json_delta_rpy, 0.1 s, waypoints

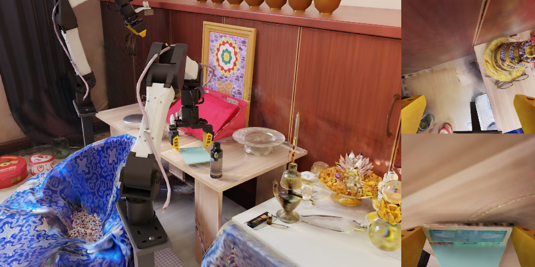R 260 -144 19, -4 -16 -99, 99 -15 -2, 87. L 279 502 300, 45 -3 -89, -1 -100 3, 94. Camera -177 -1232 560, 37 85 -39, 92 -40 0

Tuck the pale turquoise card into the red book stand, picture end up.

{"right": {"position": {"x": 13.9, "y": 19.5, "z": 90.8}, "rotation": {"roll": 9.5, "pitch": -14.1, "yaw": -3.7}, "grip": 0.80}, "left": {"position": {"x": 0.0, "y": 0.0, "z": 0.1}}}
